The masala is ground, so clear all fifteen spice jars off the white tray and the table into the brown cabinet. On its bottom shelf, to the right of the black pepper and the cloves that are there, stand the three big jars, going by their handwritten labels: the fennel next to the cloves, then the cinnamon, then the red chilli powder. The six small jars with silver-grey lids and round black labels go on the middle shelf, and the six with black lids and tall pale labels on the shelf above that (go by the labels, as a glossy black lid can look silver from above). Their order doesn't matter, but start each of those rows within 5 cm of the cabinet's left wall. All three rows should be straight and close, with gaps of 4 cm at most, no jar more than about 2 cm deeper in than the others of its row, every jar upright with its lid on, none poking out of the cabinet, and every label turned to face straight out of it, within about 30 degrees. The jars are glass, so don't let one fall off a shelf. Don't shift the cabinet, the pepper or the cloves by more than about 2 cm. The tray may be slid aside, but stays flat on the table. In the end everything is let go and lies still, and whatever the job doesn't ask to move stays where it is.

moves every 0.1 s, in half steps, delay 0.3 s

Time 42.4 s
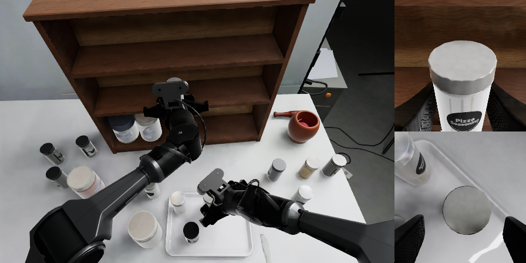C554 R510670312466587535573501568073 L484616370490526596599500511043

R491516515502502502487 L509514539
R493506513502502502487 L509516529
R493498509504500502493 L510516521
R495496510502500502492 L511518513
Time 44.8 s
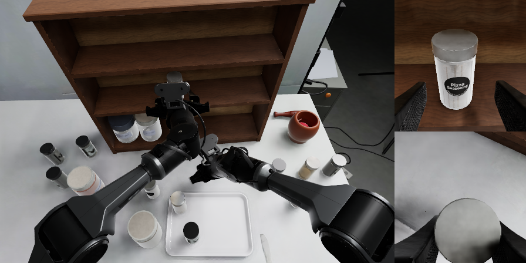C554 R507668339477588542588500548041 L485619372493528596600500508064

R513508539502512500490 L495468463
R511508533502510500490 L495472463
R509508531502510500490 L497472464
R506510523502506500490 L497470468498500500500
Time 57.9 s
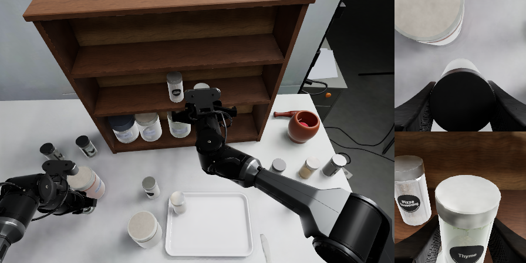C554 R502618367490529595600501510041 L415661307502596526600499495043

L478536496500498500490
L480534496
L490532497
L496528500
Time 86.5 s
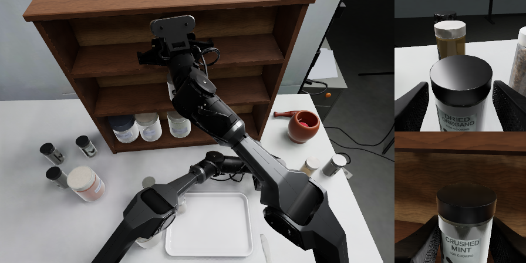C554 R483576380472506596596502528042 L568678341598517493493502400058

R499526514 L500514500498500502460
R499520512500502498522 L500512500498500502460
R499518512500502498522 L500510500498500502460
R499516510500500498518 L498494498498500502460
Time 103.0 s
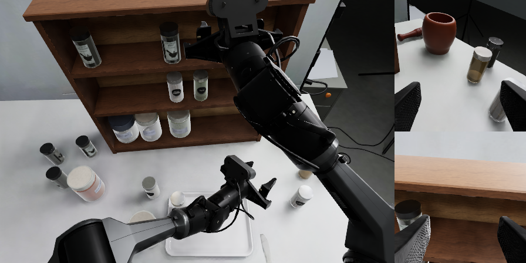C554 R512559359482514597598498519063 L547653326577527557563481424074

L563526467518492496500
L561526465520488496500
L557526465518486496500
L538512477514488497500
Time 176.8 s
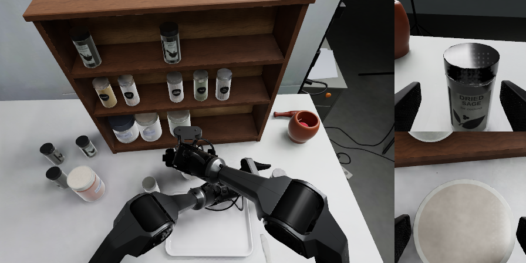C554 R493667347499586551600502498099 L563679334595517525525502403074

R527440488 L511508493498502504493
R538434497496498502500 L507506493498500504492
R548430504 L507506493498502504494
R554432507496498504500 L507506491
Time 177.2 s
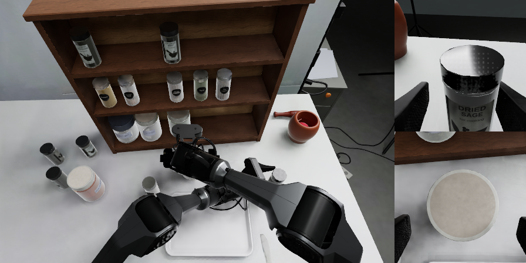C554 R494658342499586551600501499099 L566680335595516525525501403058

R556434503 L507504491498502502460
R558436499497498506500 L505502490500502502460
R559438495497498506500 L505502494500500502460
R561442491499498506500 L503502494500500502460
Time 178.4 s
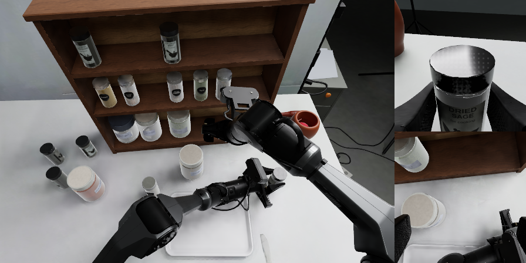C554 R523623341491584553599511499099 L567680334595519525525501403042

R569448490510500503500 L470436517498492500490
R573442490512500503500 L451422530496486504490
R561452489512500501500 L438416539494482503490
R545466490510500501500 L432418542496480504490
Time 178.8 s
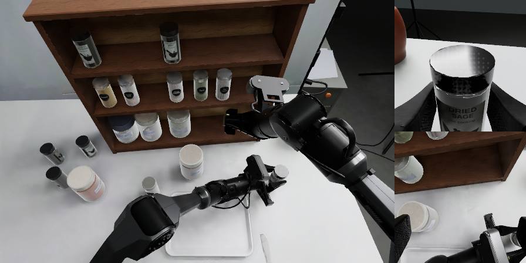C554 R534613340490580559599514498099 L566675334595520525526501403042

R533474493506500501500 L428426544496480504490
R520488496 L445450533496486504490
R516492497502498500500 L445450529496484502490
R514488497504498502500 L439446527496482502490
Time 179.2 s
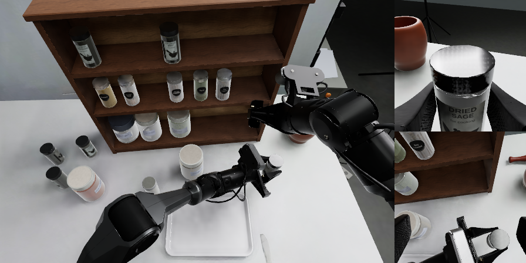C554 R544604338489575566599516498099 L558663338591525533534499406042

R516482495506498503500 L431438530496480504490
R510488497 L448444525498484500490
R502496500 L444444525498482500490
R498502504 L438444525500482500490
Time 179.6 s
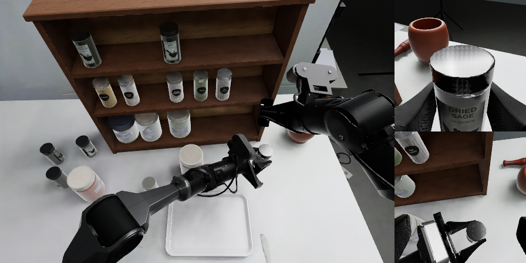C554 R548601337490573567599516498099 L550656342587529540542498409042

R496504504 L427438526498478502490
R496504504 L444448523498482500490
R494504503 L442446523498482498490
R496504504 L438444521500480500490
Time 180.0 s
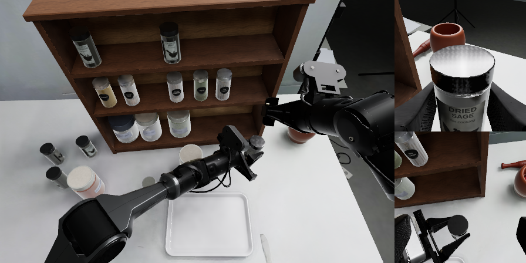C554 R550600337489572568599516498099 L542648345582531547550499414042

R498502504 L430438522502478500490
L444448519502482500490
L442448519502482498490
L436446518502480498490
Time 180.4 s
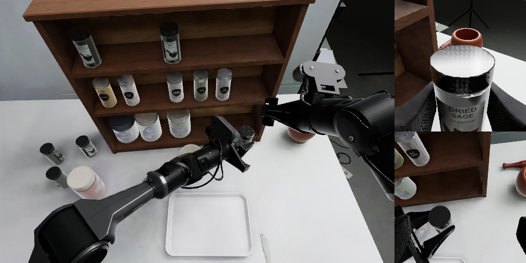C554 R549600337489572568599517499099 L533639347577532555559498419042

L426436520502476500490
L440448517502480498490
L440448515502480498490
L438442517504478496490
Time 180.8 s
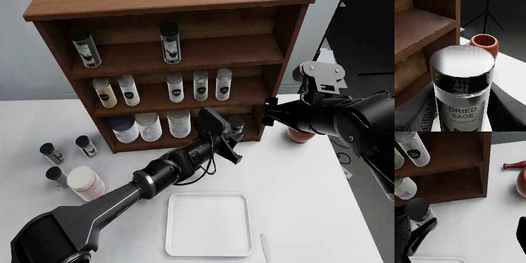C554 R549600337488572568599517499099 L525631350570533563567500426042

L428434520506474499490
L442444517506480499490
L440442517506480499490
L436434518506478497490
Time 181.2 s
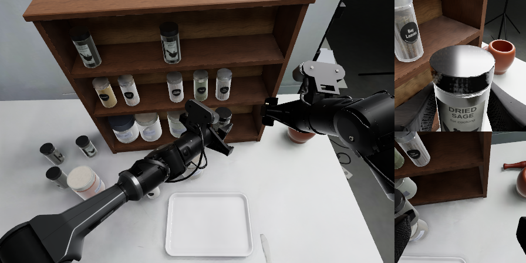C554 R549600337488572568599517499099 L516624352562533571575500434042

L426424520508474497490
L440436517508480497490
L438436515509478495490
L434434516508476497490
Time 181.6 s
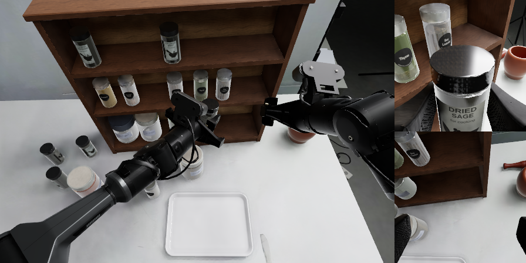C554 R549600337488572568599517499099 L507617354553533578582502443042

L422426517508472497490
L438438515508478497490
L435440512508476497490
L430438514508474497490
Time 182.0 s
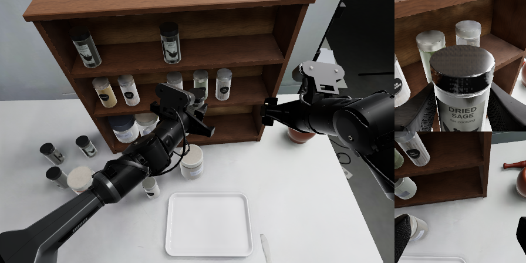C554 R549600337488572568599517499099 L498610355543531585588503454042

L418430515508470497490
L435440512508476497490
L433440510509476495490
L427440510509474495490
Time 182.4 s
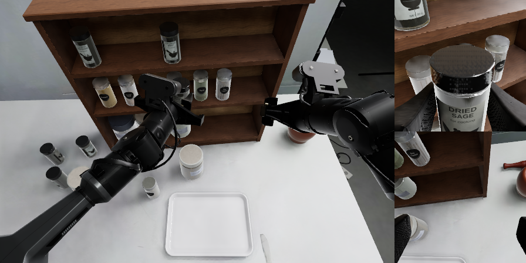C554 R549600337488572568599517499099 L491603357534529590593503464042

L439450507508480497490
L433446506510476497490
L427444508510474497490
L415438508510468497490
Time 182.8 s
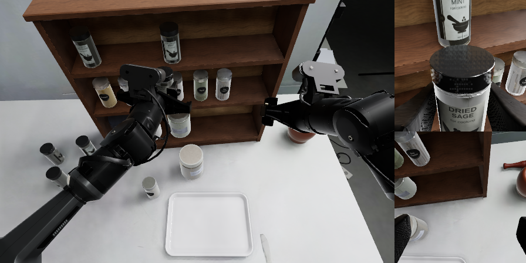C554 R549600337488572568599517499099 L480595359520527594598503478042

L411438508510466497490
L433452504508474497490
L441460505506478499490
L445466507506480499490
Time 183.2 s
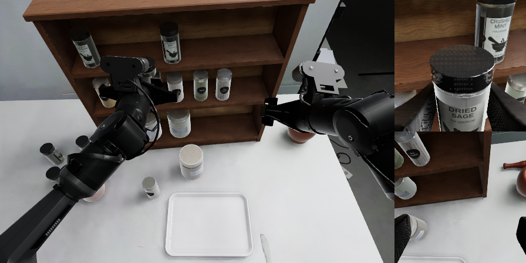C554 R549600337488572568599517499099 L470589360507524597600502492042

L445468509506480499490
L455474510506484501490
L463480511504486500490
L467484511504488500490
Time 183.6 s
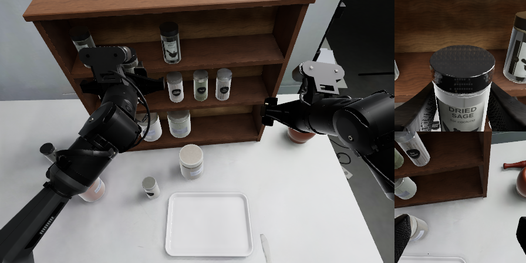C554 R549600337488572568599517499099 L463584360497521598600501503042

L469484511504488500490
L471486511504490502490
L471484511504490502490
L477486510504492502490
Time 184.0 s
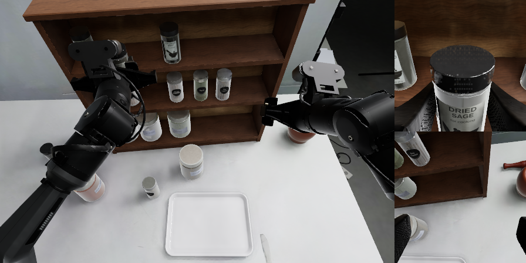C554 R549600337488572568599517499099 L457581361489520597599500511042

L479488510504494500490
L481488512504494502490
L483490513504496502490
L487490509
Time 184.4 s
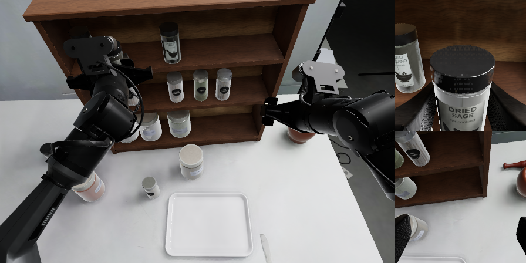C554 R549600337488572568599517499099 L454580362485520597599500515042

L487490507
L490490505
L490490505
L490492505
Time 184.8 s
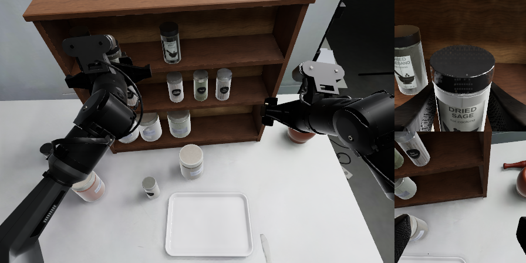C554 R549600337488572568599517499099 L453580362484520597599500516042

L491492505
L498494504
L502494502
L502496502
hold
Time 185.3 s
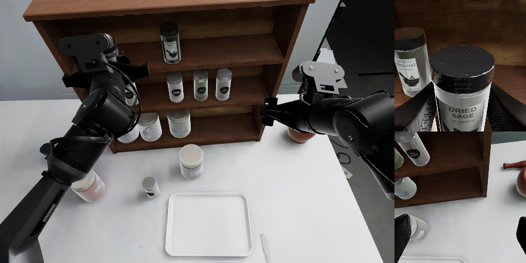C554 R549600337488572568599517499099 L452579363483519597598500518042

hold
hold
hold
R490512505502496498500 L498500518
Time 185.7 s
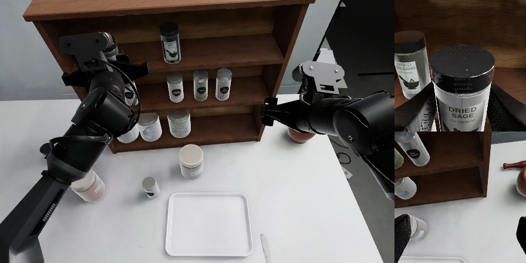C554 R549600337488572568599517499099 L452579363483518597599500517042

R479524512504492498500 L495500536
R466544517508484499500 L492500549
R458556518510480499500 L493504552
R453564514512478499500 L495506552
R449562510514476501500 L496508550
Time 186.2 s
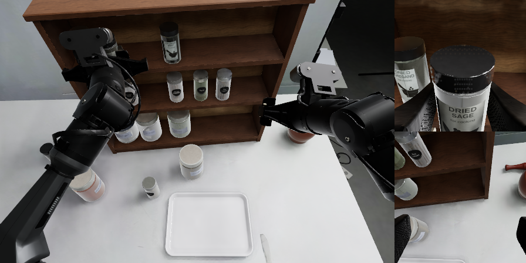C554 R548602338487571569599517501099 L451578367482517597598501518042

R449562504516476503500 L496510546
R450558502518476504500 L496510540
R450558498518476506500 L500510528
R450558494518476506500 L502512520
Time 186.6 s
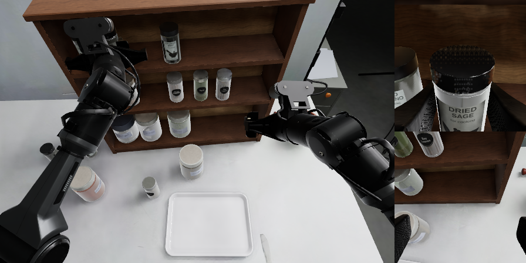C554 R541614342480568570598515513099 L449579376482518597598502518042

R453560492518476506500 L503514512
R453560492518478506500 L503514508
R452562494518478506500 L504512504
R450566496518478506500 L502514502
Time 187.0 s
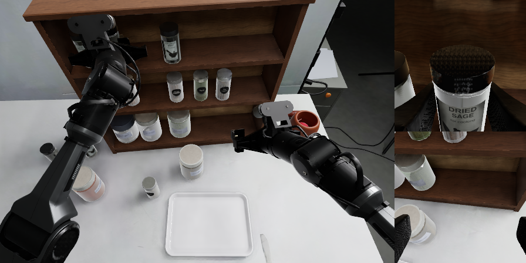C554 R534626342470563572595515526099 L448581381482518597598502518042

R450570498518478504500 L502514500500500498517
R450570498518478504500 L502512500500500498517
R450568498518478504500 L500506500500500498515
R448568495518478504500 L500504496
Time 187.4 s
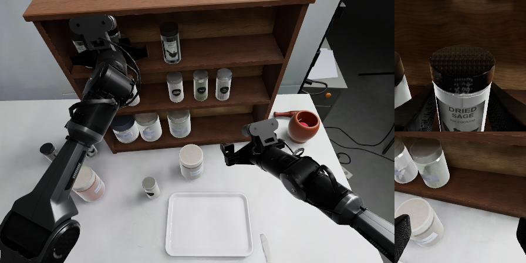C554 R527636341460555573591514539099 L449582382483518597599502517043

R449566491520478502500 L501504488
R451566490520478502500 L502502482
R455566486520480504500 L504498474
R455566482520480506500 L505496468
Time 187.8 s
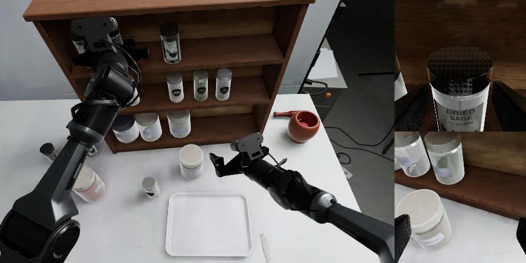C554 R519649342451548573586512550099 L449583382483517597599502517058

R458566476522480506500 L510496457
R460566472522480504500 L514496451
R466558473522482504500 L513496445
R470550475520484506500 L511498441
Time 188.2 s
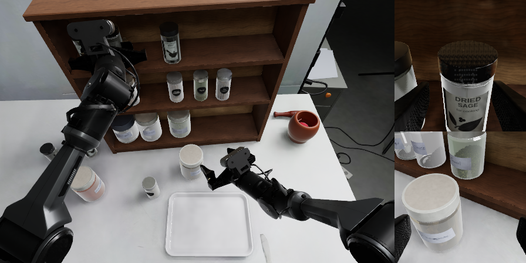C554 R512661341442540571579507560099 L448582379483517597598501517058

R475534484514490505500 L507500446496498500500
R481520490508494503500 L506502454
R489508491504496502500 L501506468494498499500
R492500495 L496512476494498501500
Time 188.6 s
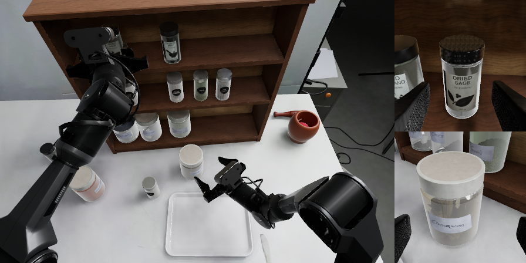C554 R506671338435531570574502568099 L451581370484517597599501516058

R496496498 L482530476486498505500
R496494498 L470546473479500506500
R496494498 L456562472473502510500
R496496498 L448572473469502509500
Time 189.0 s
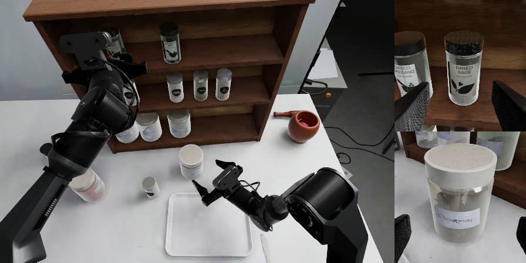C554 R505674337434529569572501569099 L450580366483518597599501517058

R498496498 L450576477469504509516
R498496498 L454576480471504507516
L455576482471506505509
L455576482471506505500
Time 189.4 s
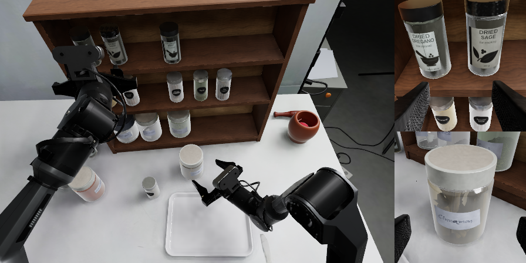C554 R505673337433529569572501569099 L443589361483530594598509516062

L455574482474506504500
L455574482474506502500
L457574482474506502500
L457574484474506500500
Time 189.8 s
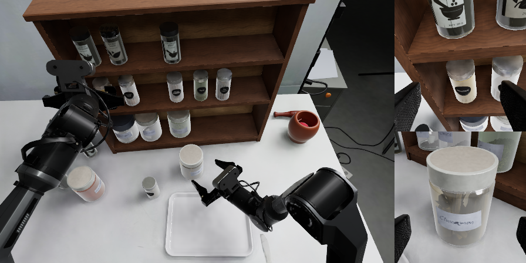C554 R504673337433528569572501570099 L434601358482543588598515512074

L459574484474506498500
L459574484476506498500
L459576486476506496500
L459576490476506496500
